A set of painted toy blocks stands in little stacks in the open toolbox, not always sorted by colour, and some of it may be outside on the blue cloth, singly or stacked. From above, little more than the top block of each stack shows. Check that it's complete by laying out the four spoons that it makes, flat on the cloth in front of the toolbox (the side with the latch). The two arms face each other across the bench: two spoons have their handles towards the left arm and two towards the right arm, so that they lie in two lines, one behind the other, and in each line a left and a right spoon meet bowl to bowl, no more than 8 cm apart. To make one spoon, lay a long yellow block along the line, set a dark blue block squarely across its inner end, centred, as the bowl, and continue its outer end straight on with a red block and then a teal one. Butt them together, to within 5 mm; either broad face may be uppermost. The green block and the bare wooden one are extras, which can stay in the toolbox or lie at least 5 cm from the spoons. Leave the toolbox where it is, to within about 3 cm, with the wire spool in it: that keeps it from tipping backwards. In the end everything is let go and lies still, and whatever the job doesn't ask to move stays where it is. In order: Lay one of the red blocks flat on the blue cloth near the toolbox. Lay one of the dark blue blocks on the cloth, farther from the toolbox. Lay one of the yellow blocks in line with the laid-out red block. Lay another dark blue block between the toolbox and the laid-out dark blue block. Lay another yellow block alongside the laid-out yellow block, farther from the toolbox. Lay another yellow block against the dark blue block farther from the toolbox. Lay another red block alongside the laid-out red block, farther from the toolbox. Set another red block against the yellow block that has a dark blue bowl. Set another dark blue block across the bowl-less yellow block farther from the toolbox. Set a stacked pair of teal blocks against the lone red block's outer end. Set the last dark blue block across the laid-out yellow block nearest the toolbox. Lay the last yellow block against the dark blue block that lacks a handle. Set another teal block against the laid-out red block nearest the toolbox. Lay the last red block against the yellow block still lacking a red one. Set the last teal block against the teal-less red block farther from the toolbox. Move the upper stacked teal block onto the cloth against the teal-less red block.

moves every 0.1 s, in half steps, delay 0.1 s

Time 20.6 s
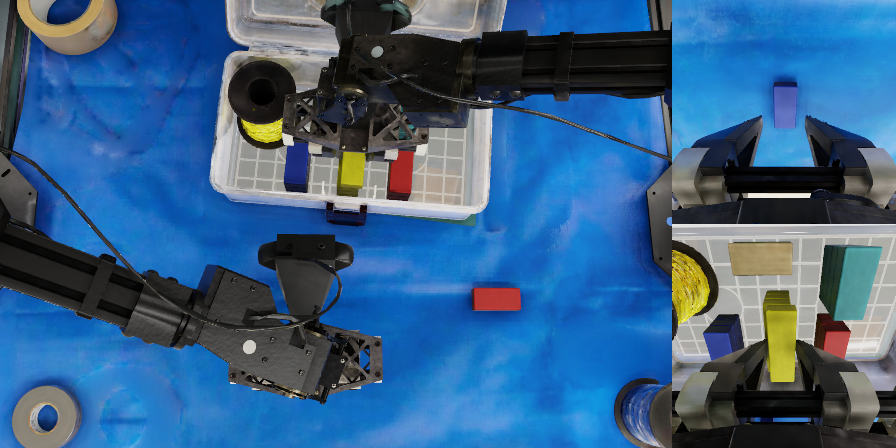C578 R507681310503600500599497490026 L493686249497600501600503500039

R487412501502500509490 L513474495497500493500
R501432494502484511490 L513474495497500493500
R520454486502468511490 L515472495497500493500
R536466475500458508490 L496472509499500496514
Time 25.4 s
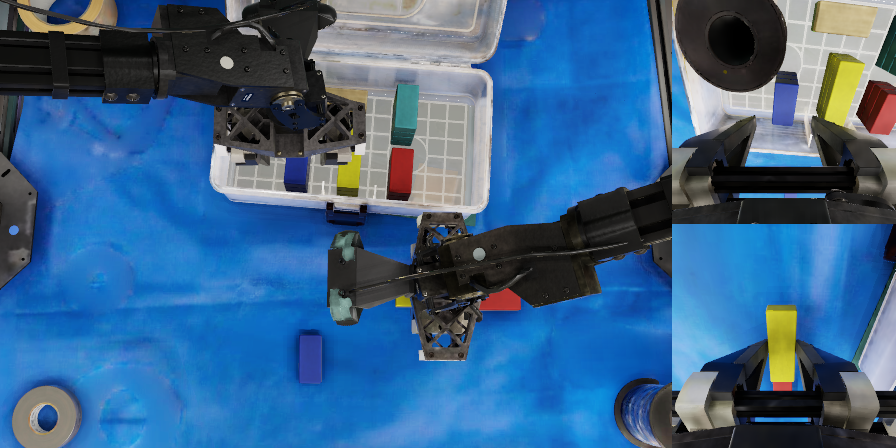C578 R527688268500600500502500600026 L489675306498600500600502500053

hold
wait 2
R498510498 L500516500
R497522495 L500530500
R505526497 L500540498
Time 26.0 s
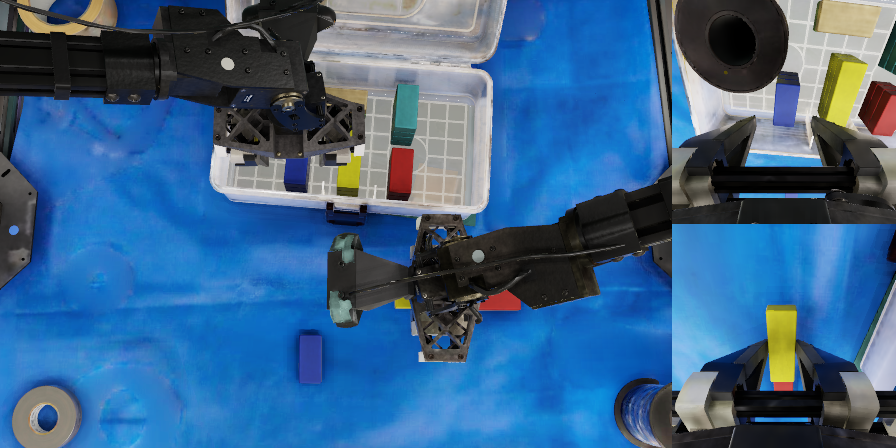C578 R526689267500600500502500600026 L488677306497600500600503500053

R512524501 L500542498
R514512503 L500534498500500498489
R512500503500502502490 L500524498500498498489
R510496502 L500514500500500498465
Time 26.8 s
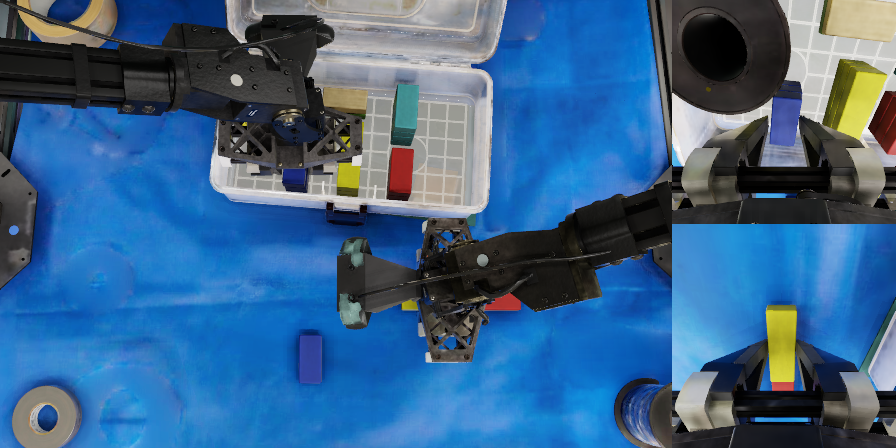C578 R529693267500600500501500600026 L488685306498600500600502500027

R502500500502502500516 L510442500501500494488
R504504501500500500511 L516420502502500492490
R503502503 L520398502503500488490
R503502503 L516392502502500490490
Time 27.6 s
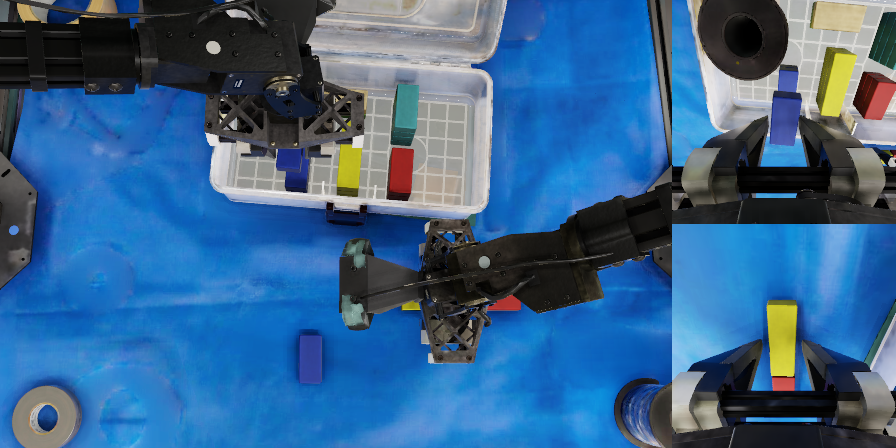C578 R530692267501600500502500600040 L488668306498600500600502496027

R482434498498502510500 L470488487501534496490
R486462499499500506500 L469488485501540496490
R505458515502516502512 L469486485501544496490
R518440529500532502512 L468488480501544496490
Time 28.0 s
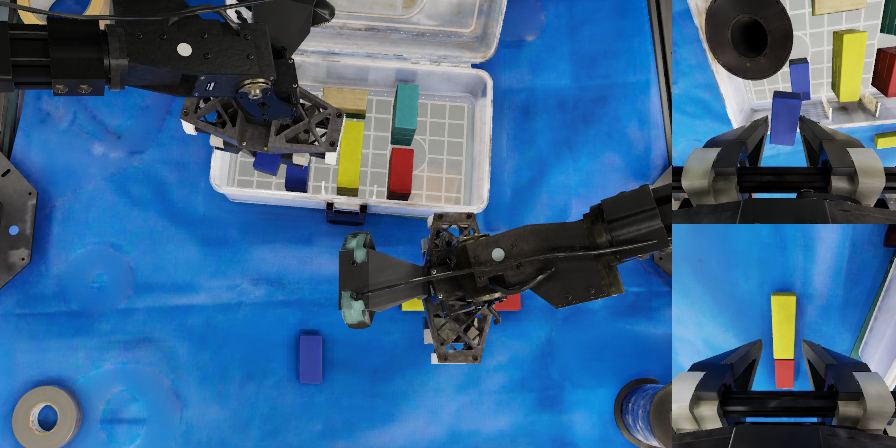C578 R529684267500600500503500600042 L482667305497600500597503474027

R516446530500530502507 L479488483501530496490
R517448543500532502500 L482488481501530494490
R519444551500536500500 L477490483501534496490
R516446547500532500500 L481490483501530496490
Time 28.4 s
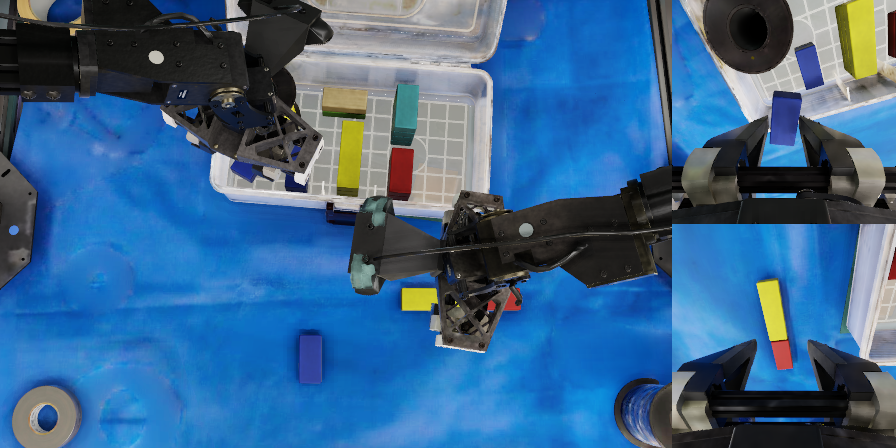C578 R532675271500600500519500598051 L477667303497600500589502454027

R510464556500536500500 L477490483501534496490
R504480562502542502500 L474492480501540496490
R488486569502548502500 L470490477501546494490
R477490573500550502500 L469492475501546496490
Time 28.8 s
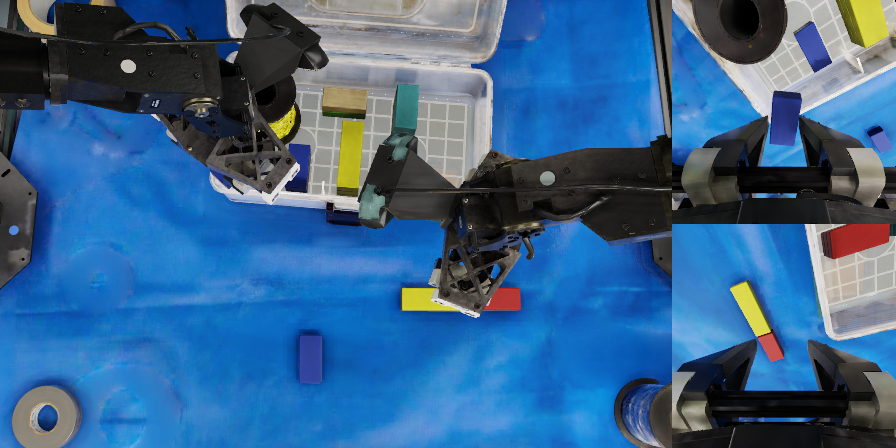C578 R534670280500600500541500591051 L472667300498600500577502436027

R466488568500550502500 L469492473501546496490
R459490564500550500500 L469494473501546496490
R454488559500548500500 L472498469501548496490
R450488556502548502500 L472502469501548496490
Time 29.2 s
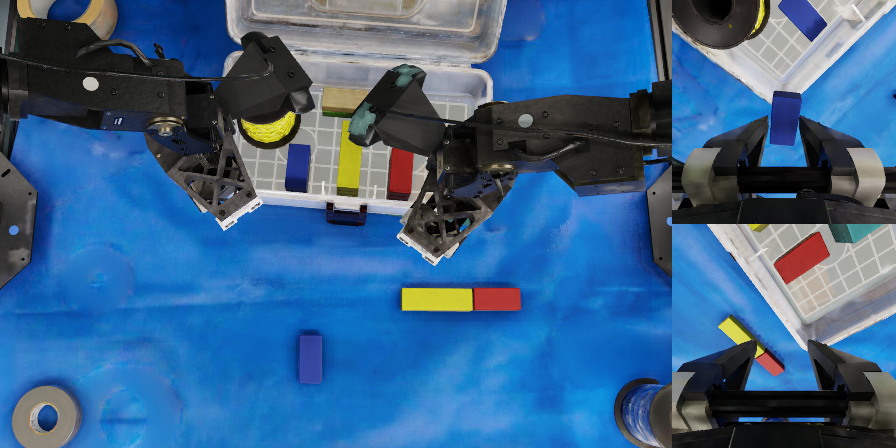C578 R529669290500600500565500576051 L466667296498600501555502417027

R446486556502548502500 L475504466500548498490
R445488553500548502500 L480504463501546496490
R441486550500548502500 L487504458501546496490
R441486550502550502500 L495506458501548496490
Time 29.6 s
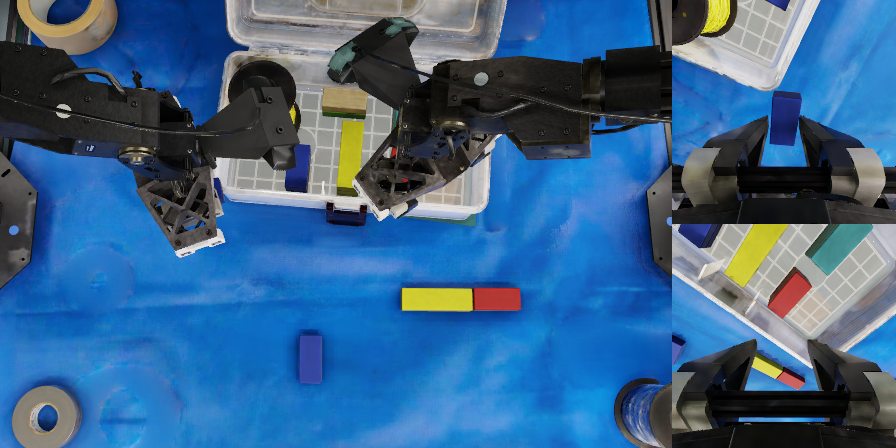C578 R521668298500600500584500554051 L461668291499600501530501404027

R440486546502550502500 L510506457500548498490
R443488544502548500500 L522508456498548498490
R445498543500548500500 L530510460498546498490
R450508542502548500500 L539508462499546496490
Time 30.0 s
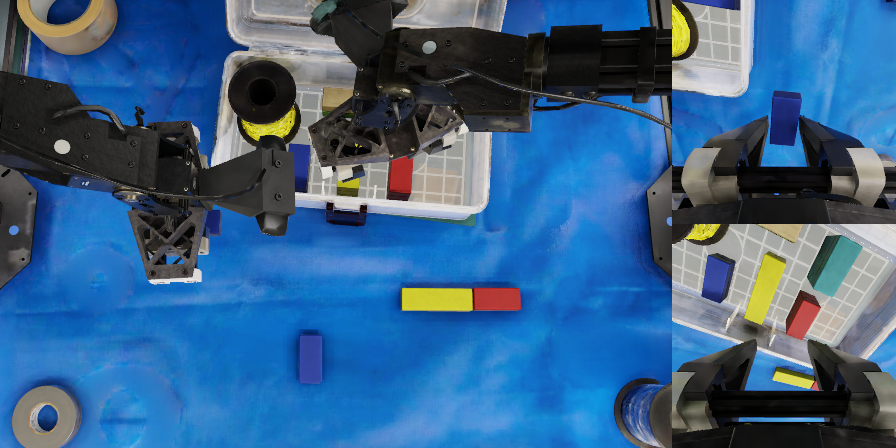C578 R512668304501600500596500528051 L461670284498600501500501400027

R459514536502548500500 L543506465499546496490
R467514529502548500500 L545506465499548496490
R478514524502538502500 L546504467499548496490
R490514518502528502500 L548504468499546496490
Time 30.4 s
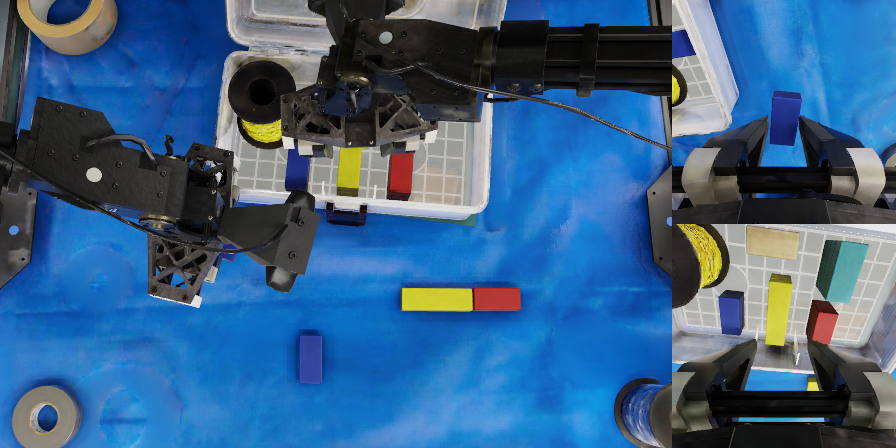C578 R506672307502600500600498500051 L466672279499600501472500404027

R495512515502516502500 L548506470499546496490
R497514514502508502500 L547506472499546496490
R501514513 L549506472499546496490
R504514511 L551504473499546496490
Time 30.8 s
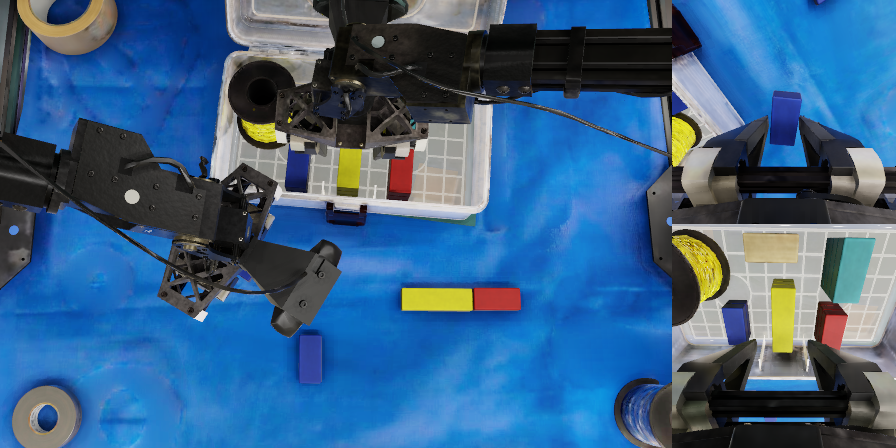C578 R505675308500600500600500493051 L472675276499600501446500416027

R504508511 L549504474499546496490
R504502511 L549504474499548496490
R506500512 L547506474499546496490
R504500511 L547506474499546496490
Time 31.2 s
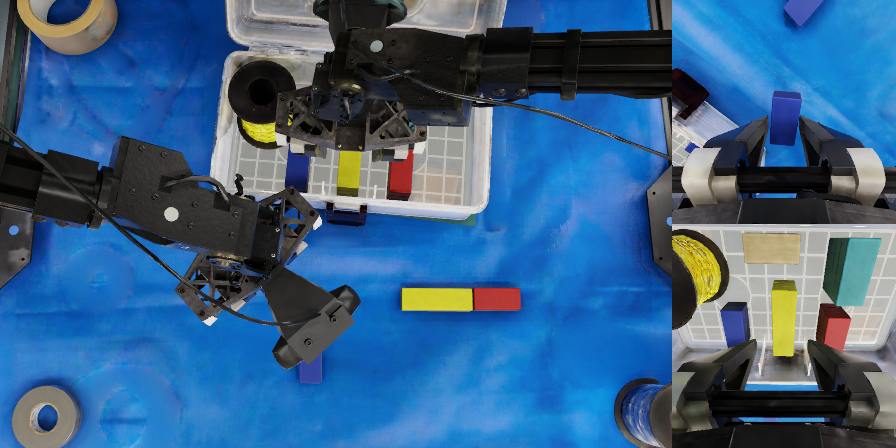C578 R504676308500600500600500492051 L479677273499600501424500435027

R504498511 L547504476499546496490
R503498507 L547504476498548498490
R501498504 L547508476498546498490
L544510477498546498490
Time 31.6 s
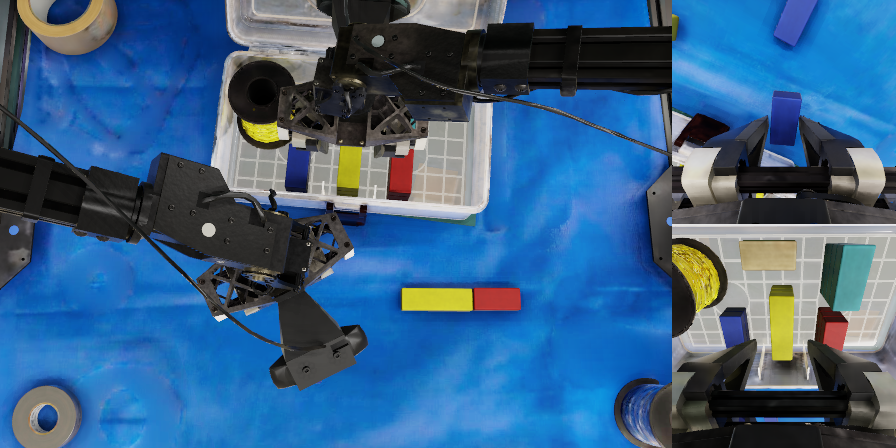C578 R505676310501600500600499491051 L485680271499600500408499460027

L531506480498530498490
L529506482498528498490
L529504482499532496490
L525504481499528496490
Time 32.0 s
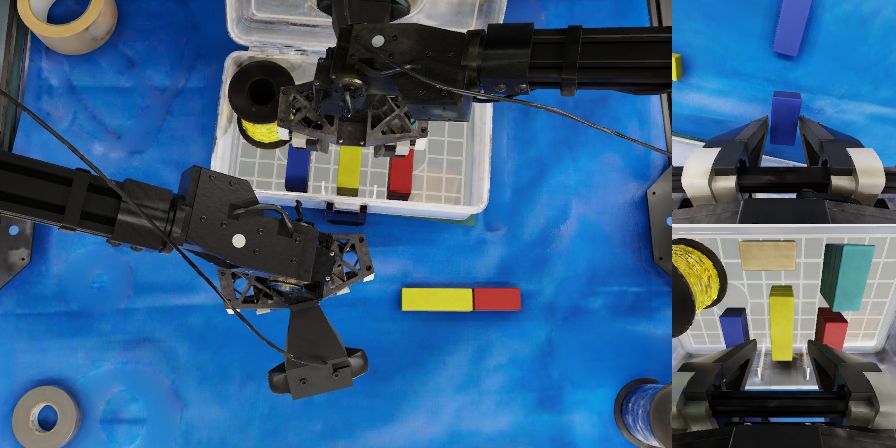C578 R505676310501600500600499491051 L489683270498600501402498480027

L520504484499520496490
L516504485497514495490
L513506487497512495490
L511500486497508495490
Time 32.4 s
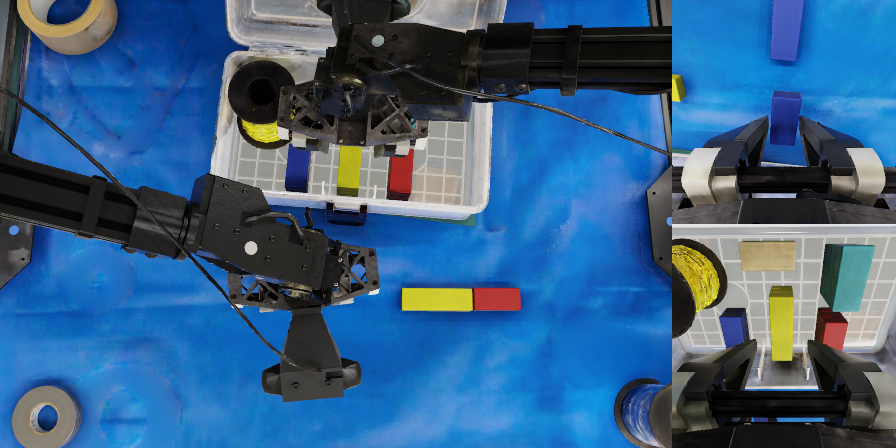C578 R505676310501600500600499491051 L490685269498600501400498492026

L509504488
L507508489
L507506489
L505502489
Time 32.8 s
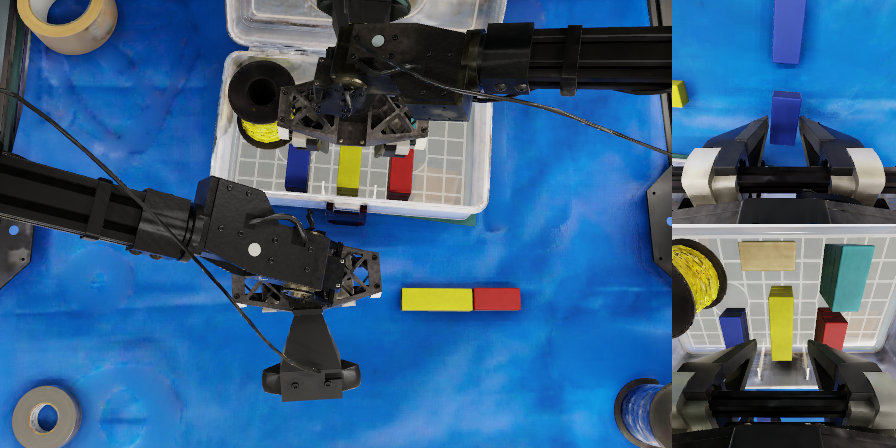C578 R505676310501600500600499491051 L491687269499600500400499494026

L502500490
L502498490
L502498490
L500498490
L500498492
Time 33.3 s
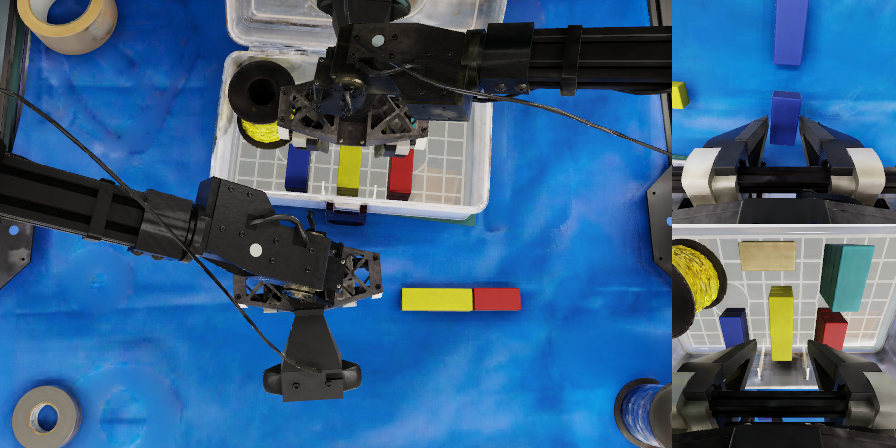C578 R505676310501600500600499491051 L491687269499600500400499494026

L502498492
L501498496
hold
hold
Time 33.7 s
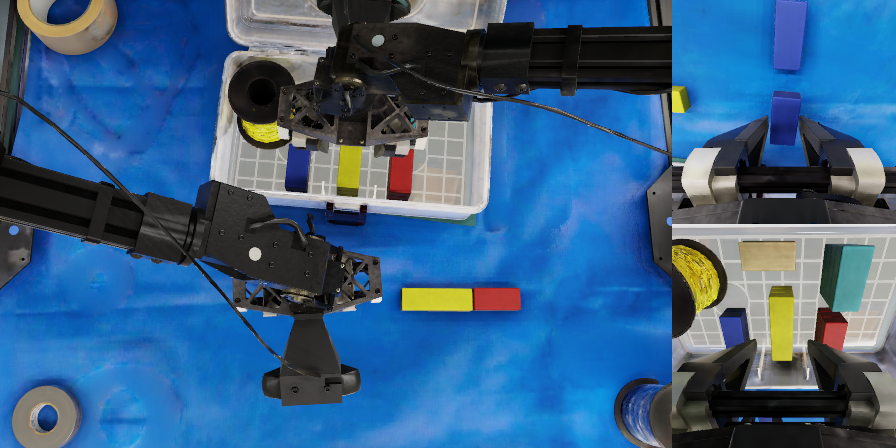C578 R505676310501600500600499491051 L491687268499600500400499494026

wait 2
L502504500
L502508500
L500508500
L498508500
L496508501
L496506501
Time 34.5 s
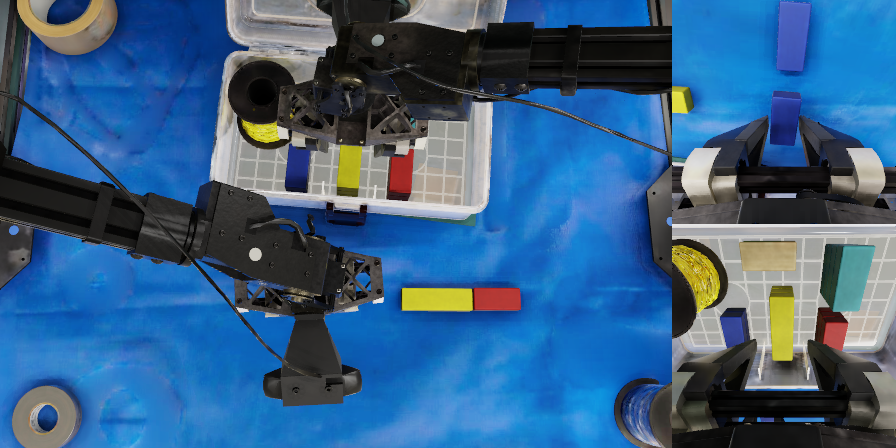C578 R505676310501600500600499491051 L492687268500600499400500494026

L496506501
L496506501
L496506501
hold
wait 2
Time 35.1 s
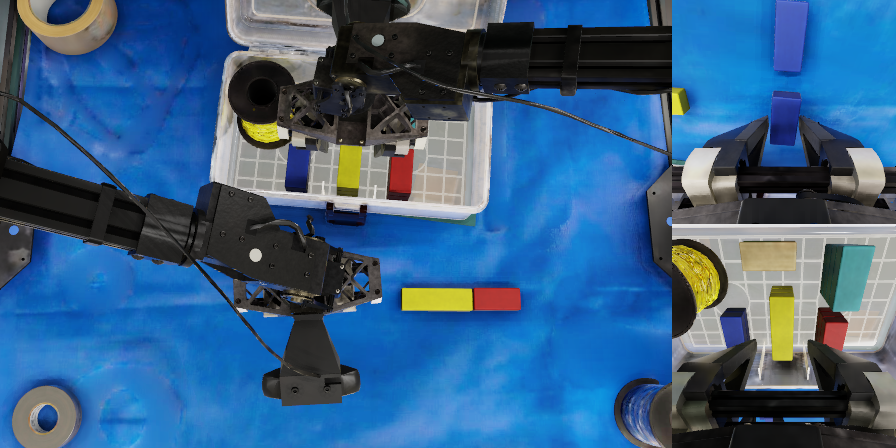C578 R505676310501600500600499491051 L491688268500600500400500494026

hold
R504522501 L500514498502498500490
R506544501 L499528494502496500490
R509556498 L499530494
R513562499 L499524496
R513550499497500493500 L502510500
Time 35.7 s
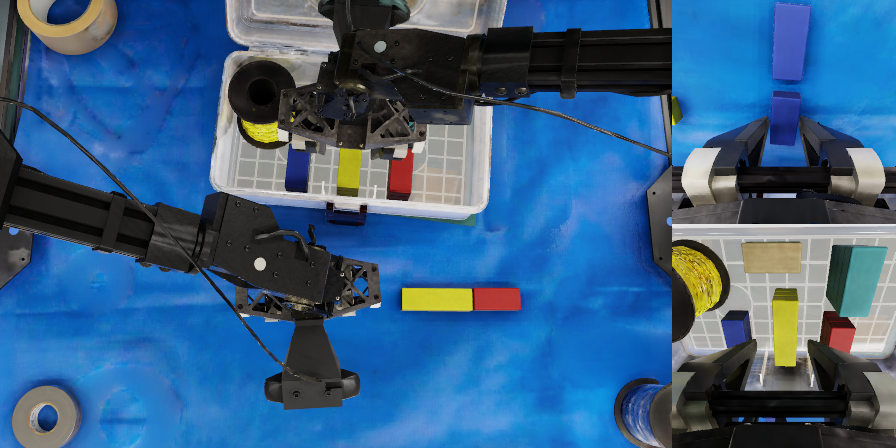C578 R504680310498600501600502491051 L491692267499600500400499494026

R513536497497500493500 L500504502
R513528499497500493500 L500502502500498500515
R515526499499500494500 L502502502500496500515
R513526499499500494500 L502502502500496498511
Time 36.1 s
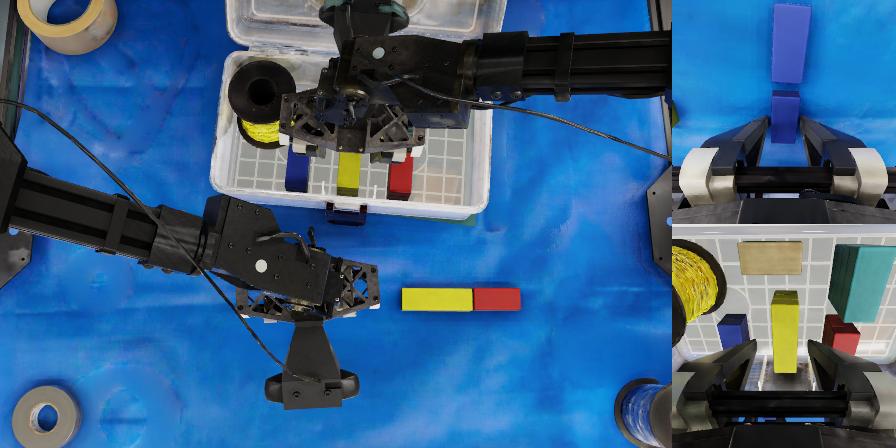C578 R504682310498600501599503490051 L491693267499600500400499494034

R513524499500500492500
R510520500499500494463 L506470499498498498500
R506512499499500496463 L511438498499498496500
R504506499500500498476 L519412498498500491500
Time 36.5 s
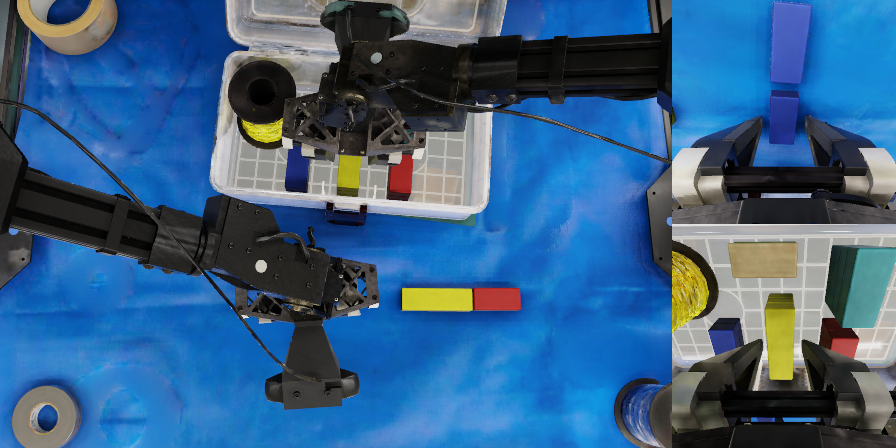C578 R505684310500600500600500490032 L490693267498600501400498493040

R502504498500500500490 L523420497497500487500
R502504500500500500490 L519446498498498489500
R502504500500500498490 L517466498497498493500
L517472498497500493500
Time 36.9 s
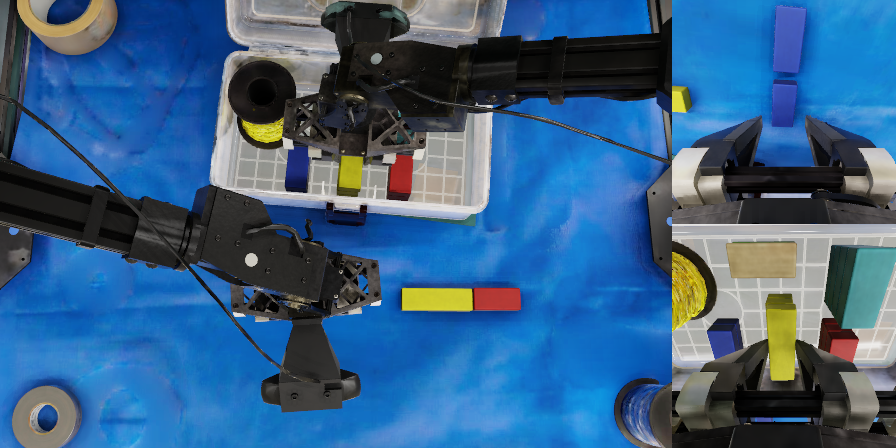C578 R505685310500600500600500490025 L491686267499600500400499493040

R502504500 L517474498497500493500
R498474502500500502490 L515476499497498493500
R494444501501500504490 L515476499498498491500
R487426501500500508490 L511480498499500494500
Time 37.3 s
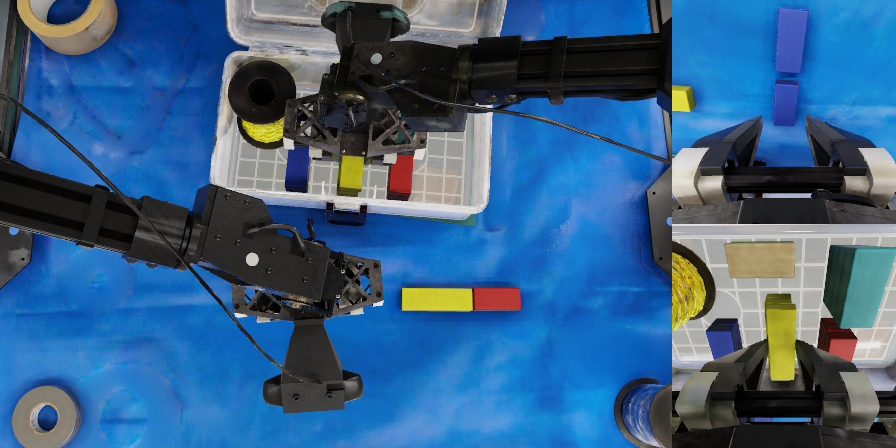C578 R506684310502600500600498490025 L491685266500600500400500493040

R483402502502500511490 L508486500
R483388502502500511490 L504494501
R485406503502500511490 L502496500
R502440490502484509490
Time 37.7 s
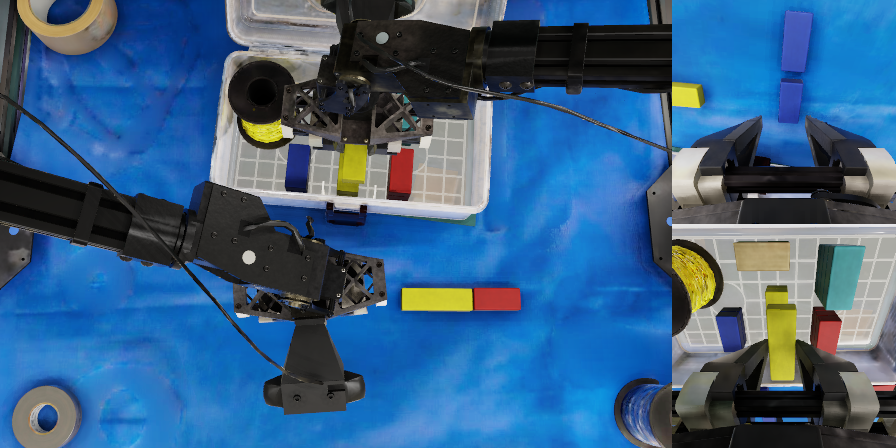C578 R506674310502600500600498490025 L493683266502600500400502493040

R520468482501468506490
R543480465501458504490 L480492508500502502506
R552482450501456504490 L460482515502502502506
R551482440501456506490 L437478527501504504500
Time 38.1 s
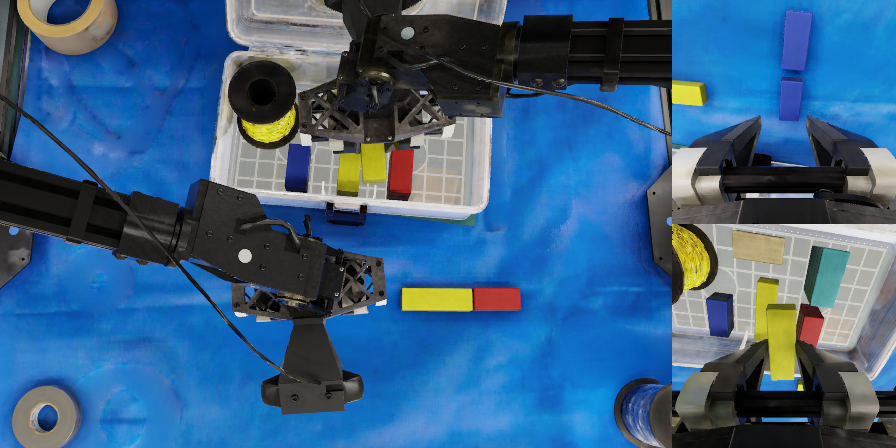C578 R512671308502600500600498508025 L492681267503600500400503494044

R549482437501456506490 L425478534501504506500
R532484456499468504490 L440488529
R528484459499472504490 L439492535
R529486455499470504490 L430492539501502504500
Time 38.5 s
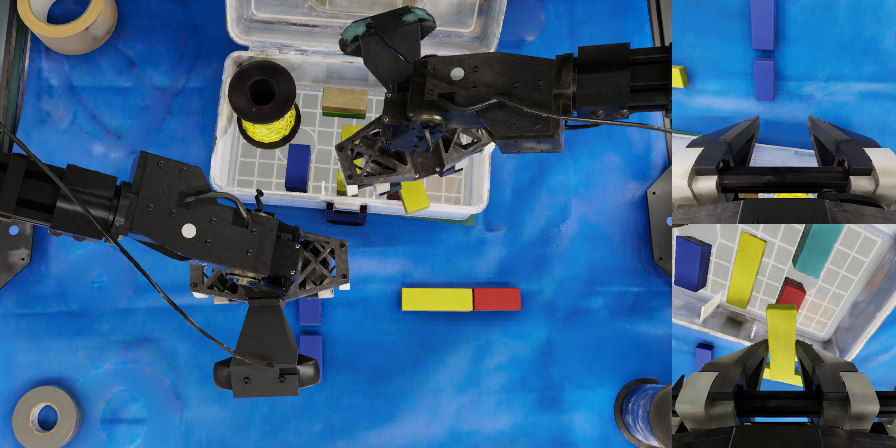C578 R520671299501600501595498530025 L483675271503600500400503496045

R529486451499470506490 L431490544
R528486447499468506490 L439490554501504504500
R529486445501466506490 L442492565501504506500
R526488448499470504490 L451494565501502506500
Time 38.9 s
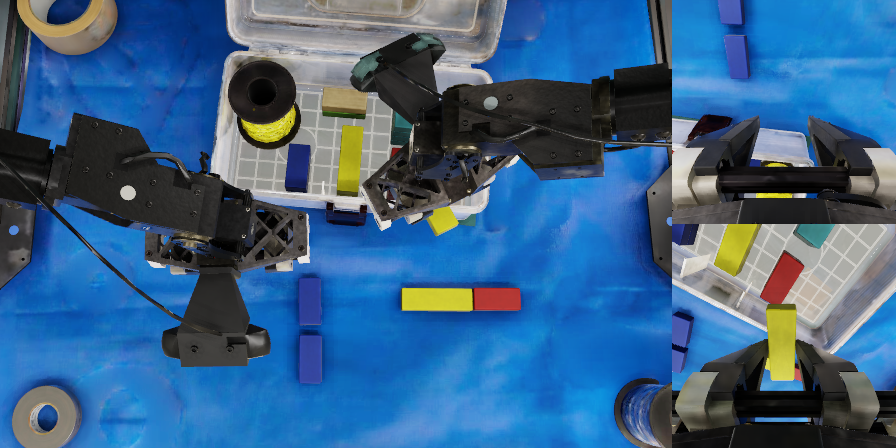C578 R526670293501600500589499547025 L473671278504600500400504499045

R525490444499468504490 L479498565500500508500
R524490440499466504490 L507504567500502508500
R519490445499468504490 L521506562499502506500
R516496440499468504490 L539508556
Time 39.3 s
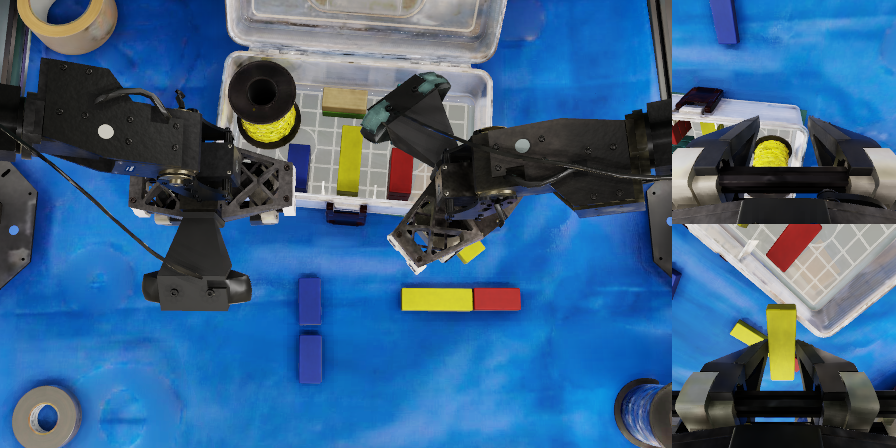C578 R531670284501600501578499562025 L471667289504600500400504501045

R514502440499466504490 L552508551499502506500
R511504441499468504490 L550510542499502506500
R501508433499466504490 L555510539498502508500
R494512425499462504490 L563508539499502506500
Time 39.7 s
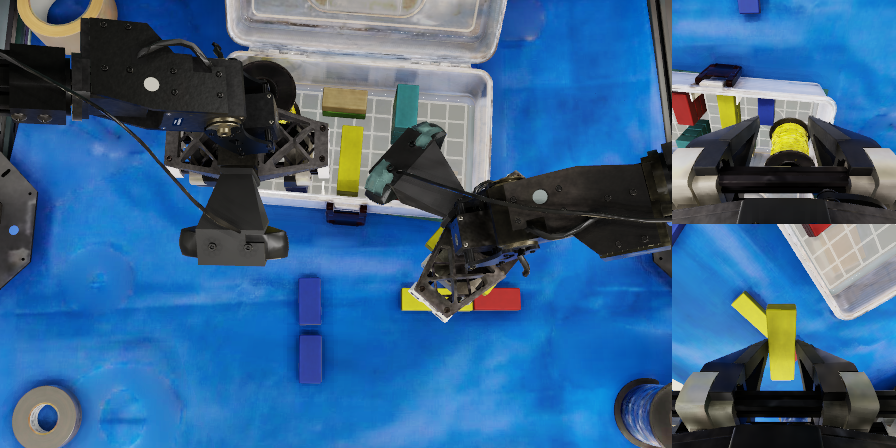C578 R534672275501600501565499576025 L480665298504600500400504503045

R492512437497470503490 L549510528499502506500
R487514438498468502490 L547510527499502506500
R482516434498464502490 L553510526499502506500
R479518430500460502490 L555512527499502506500
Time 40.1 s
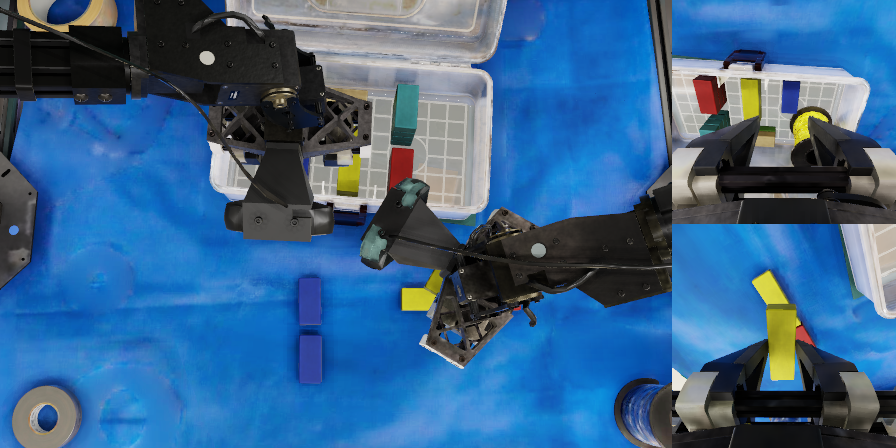C578 R534675265501600501549499587025 L490664302503600500400503505045

R479518432499460504490 L550516526499504506500
R476518441497460503490 L543526520498504508500
R475518449497460503490 L537534519498504508500
R477516458497462503490 L529538515499504506500
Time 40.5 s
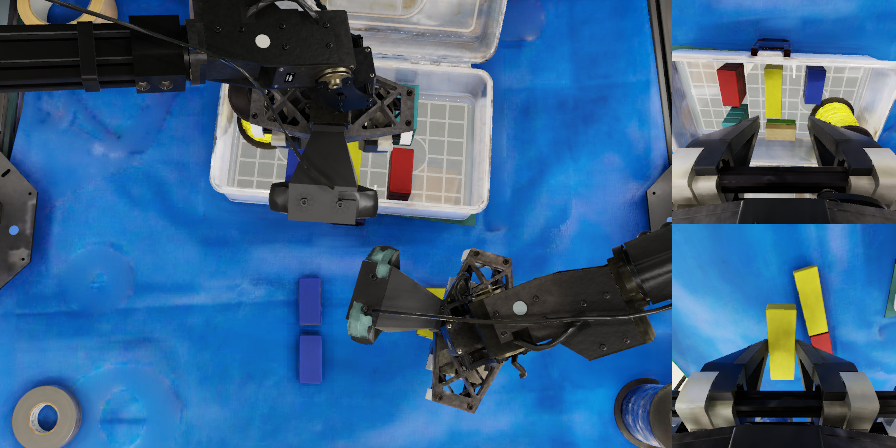C578 R532680256502600501527498596025 L499664306502600500400502507045

R480514463497464503490 L524538514499504506500
R482506469497476503490 L512532509
R484508478497482503490 L504534509
R487508483497484503490 L499534506
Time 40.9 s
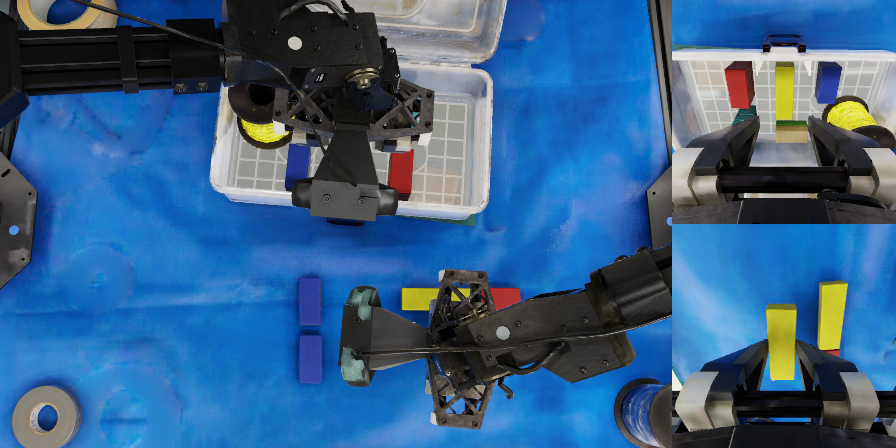C578 R530684252502600502509498600025 L503668307501600500400501509045

R489506485497488503490 L497534505
R491506486497492503490 L495536505
R493508486 L493538505
R495506487 L491538504499500506500
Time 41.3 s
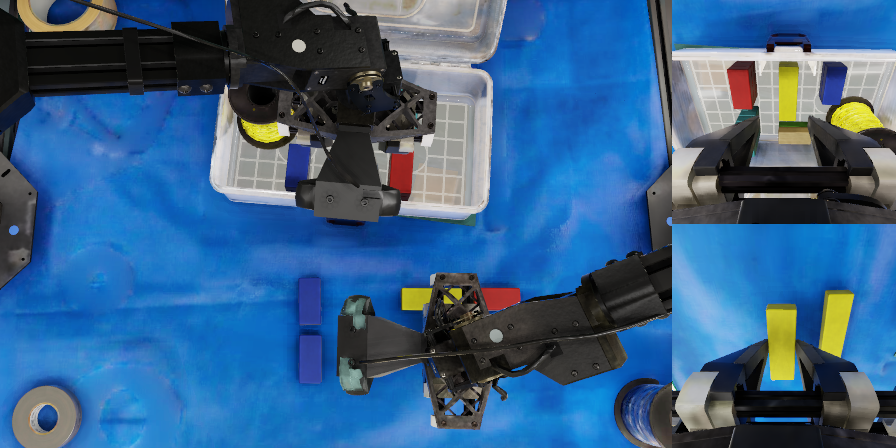C578 R529686252502600501503499600025 L504669307502600500400502509045

R495506487 L487540503498500508500
R497510487 L487542503498500508500
R498508489 L487538503498498508500
R500502490 L487532503498498508500
